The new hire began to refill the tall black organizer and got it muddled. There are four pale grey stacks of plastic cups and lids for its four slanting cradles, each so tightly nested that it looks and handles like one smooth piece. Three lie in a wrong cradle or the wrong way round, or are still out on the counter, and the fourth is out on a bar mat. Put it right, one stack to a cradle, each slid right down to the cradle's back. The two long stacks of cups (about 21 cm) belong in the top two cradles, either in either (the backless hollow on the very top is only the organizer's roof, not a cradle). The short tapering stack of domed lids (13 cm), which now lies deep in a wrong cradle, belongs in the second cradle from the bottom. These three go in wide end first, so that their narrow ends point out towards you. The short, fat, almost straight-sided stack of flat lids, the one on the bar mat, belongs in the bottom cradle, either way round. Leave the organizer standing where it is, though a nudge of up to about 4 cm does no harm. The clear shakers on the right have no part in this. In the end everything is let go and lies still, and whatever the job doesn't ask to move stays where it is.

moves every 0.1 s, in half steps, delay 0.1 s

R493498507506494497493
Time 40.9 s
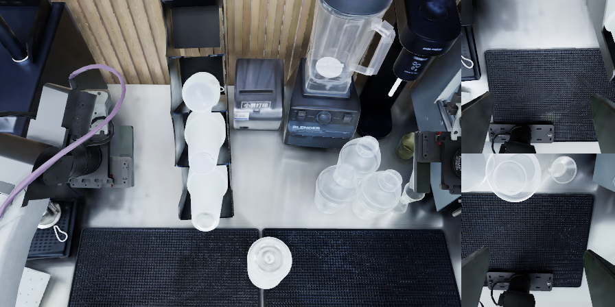C564 R589664320501589546600500499087 L438661324503587550600500495087

R484494516511488495493
R465492520517478492495
R449484520524470489500
R434482516530462488500
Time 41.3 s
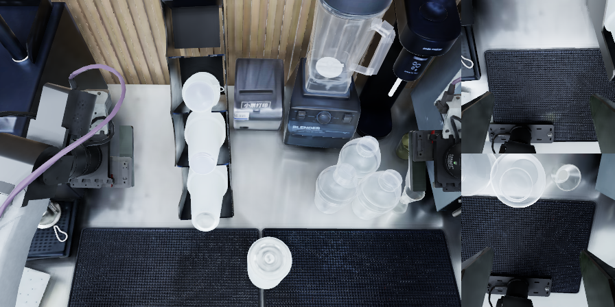C564 R586666322499588547600499505080 L438661324503587550600500495087

R426476515534460486500
R421476518536458486500
R421476520538458487500
R423478523538458487500
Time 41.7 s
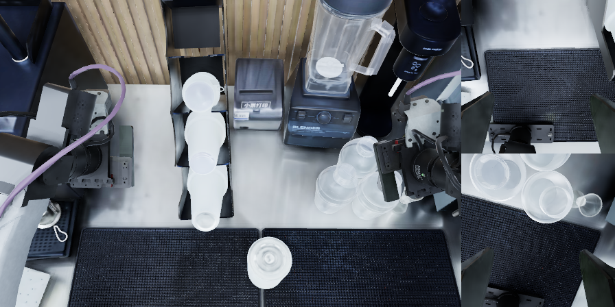C564 R572666323490582556596493528080 L438661324503587550600500495087

R423478523538458487500
R420474524540458487500
R420474524540460487500
R418472524542460489500
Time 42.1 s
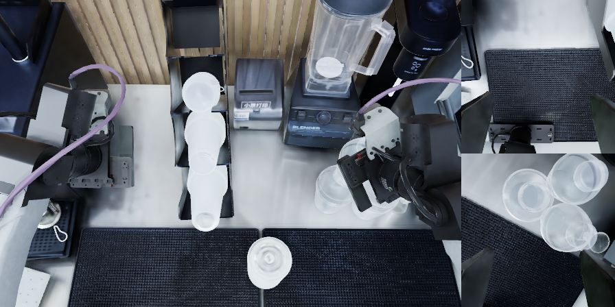C564 R558667324479575563586483549080 L438661324503587550600500495087

R418470524542460489500
R416468524543458491500
R414466524543458491500
R413466521545458494500
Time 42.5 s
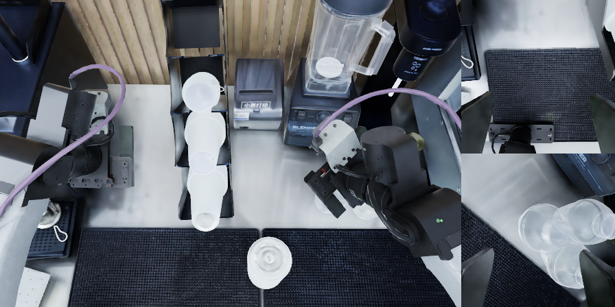C564 R543668326467568566570472565080 L438661324503587550600500495087

R411464519545458494500
R439464517537472497500
R437462516539470497500
R429466517539468497500
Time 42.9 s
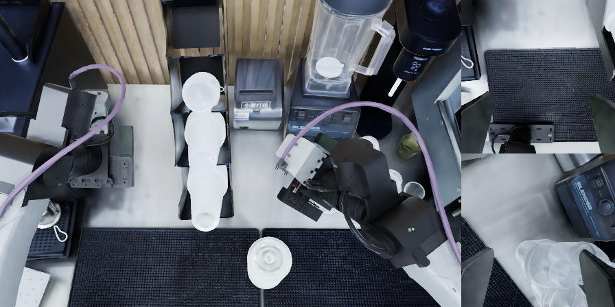C564 R530668327455560566554460574080 L438661324503587550600500495087

R442472513532474498500
R436472514532470498500
R425476517535466496500
R407484515537458495500
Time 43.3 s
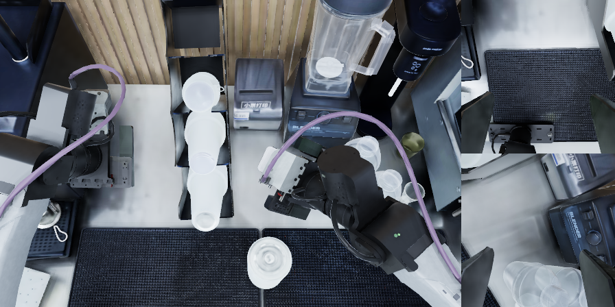C564 R522667328447553566542449575080 L438661324503587550600500495087

R398490513539454493500
R400490512539454495500
R400488510539454497500
R426480509530466500500
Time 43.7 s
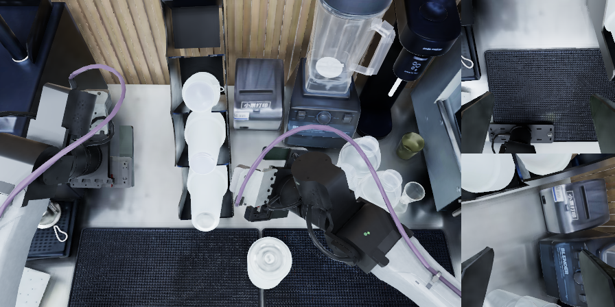C564 R509670329437549561522437574080 L438661324503587550600500495087

R433484508526468501500
R437486506524470501500
R435492504522470501500
R448494499518476500500
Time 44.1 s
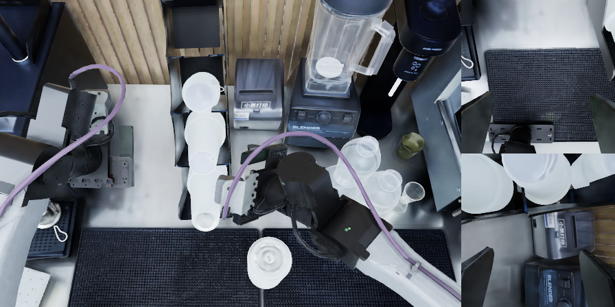C564 R501671331430545556511429570080 L438661324503587550600500495087

R456492500516478500500
R460488501516480502500
R460490501514482502500
R460490499514482504500
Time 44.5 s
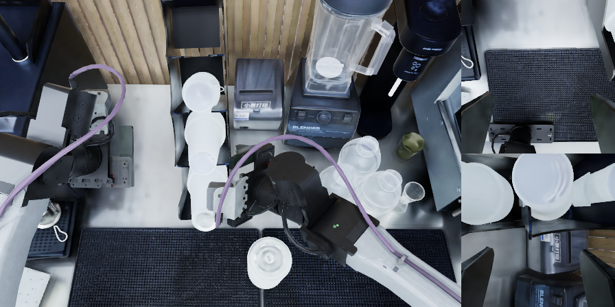C564 R496672331427544553503426567080 L438661324503587550600500495087

R462490499512482503500
R464488499512484503500
R464492499512484503500
R468488498510486503500
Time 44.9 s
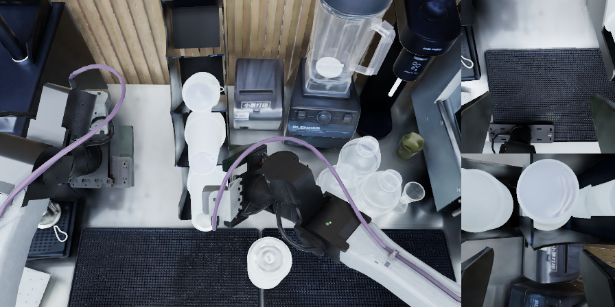C564 R494674332425544550499424565080 L438661324503587550600500495087

R472484497509488505500
R476484495507490505500
R478482495507492507500
R478484495505492505500
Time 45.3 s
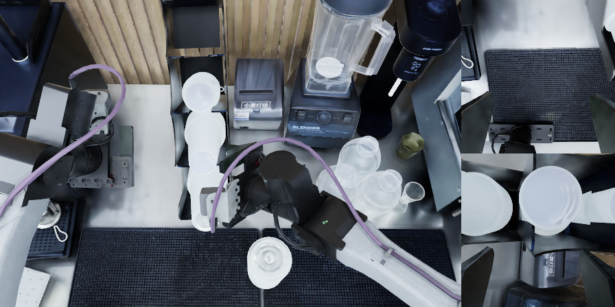C564 R492674332424543549497423563080 L438661324503587550600500495087

R480484496505492505500
R484486498503494504500
R490486501503496504500
R494486501
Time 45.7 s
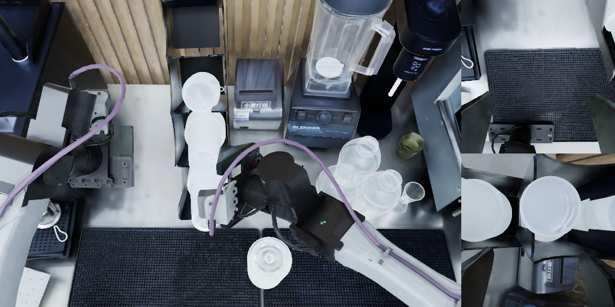C564 R490674331423542547496422562080 L438661324503587550600500495087

R496488501
R498492502
R498494502
R500494502
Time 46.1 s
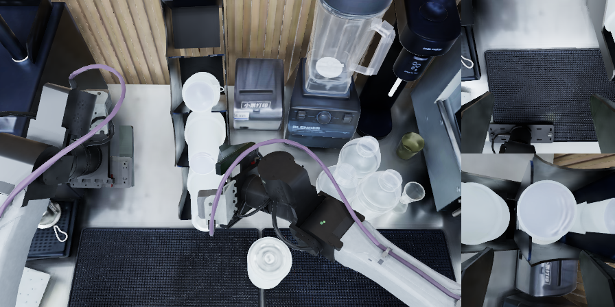C564 R490673331422541547496421561080 L438661324503587550600500495087

R500494500
R500494500
R500496500
hold
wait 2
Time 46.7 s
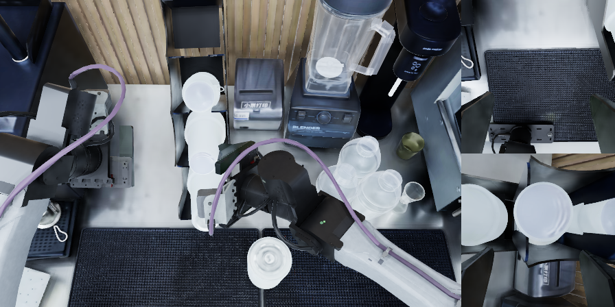C564 R489672332421540547496421561080 L438661324503587550600500495087

hold
R491498511501500504500
R479494524503498508500
R466502532503498506500
R462512533
R466514530500502502500
R471512523
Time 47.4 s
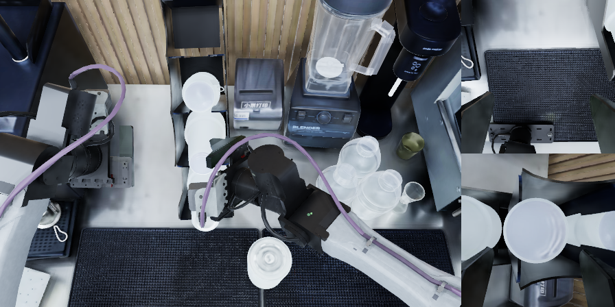C564 R484674336420539547497420560080 L438661324503587550600500495087

R476506517
R480506516
R484508514
R486510514
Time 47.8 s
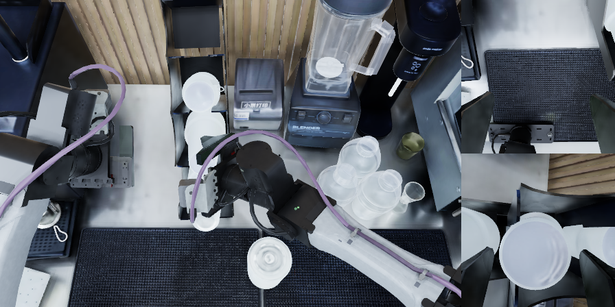C564 R480675338420538546496420560080 L438661324503587550600500495087

R488510515
R488508515
R492506513
R497504512
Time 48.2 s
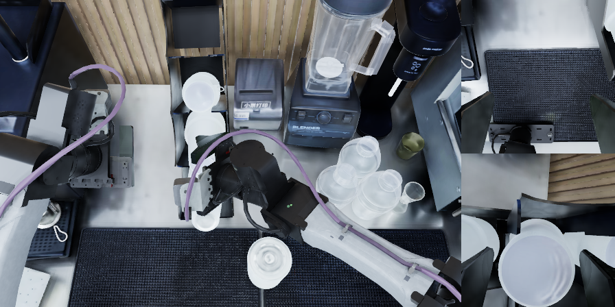C564 R478676339419538545496420560080 L438661324503587550600500495087

R499504508
R501504508
R501504508
R503506508
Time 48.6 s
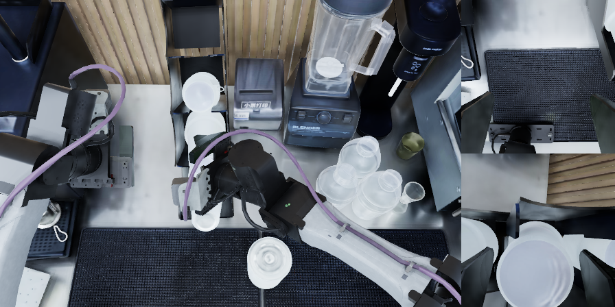C564 R477676339419538545496420560080 L438661324503587550600500495087

R503506506
R503504504
R503502504
R502504502
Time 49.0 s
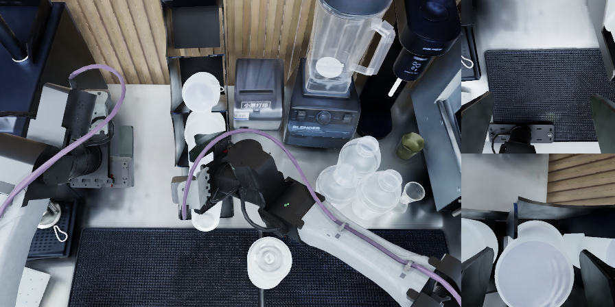C564 R477677340420538546498420560080 L438661324503587550600500495087

hold
hold
hold
hold
R500502500500498498460 L501496508503510504500
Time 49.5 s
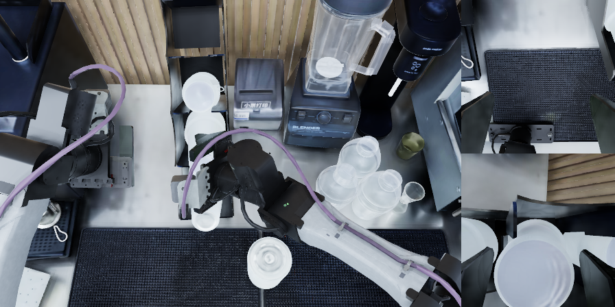C564 R477677340420538547498420560080 L438661324503587550600500495087

R500502500500498498460 L502492516509518507500
R500502500500498498460 L503486525513528512500
R500500498500498498460 L506482531516536514500
R508496485493500495460 L508480535518540516500
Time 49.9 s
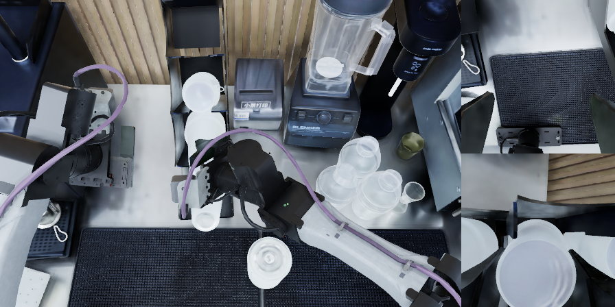C564 R477677340420538547498420561056 L438660325503585552599503488087

R515492474485502490460 L511476538518542516500
R515470458481502490490 L513476540518544516500
R515452445479502491490 L515474540520546517500
R514434435481502494490 L519472541520546515500
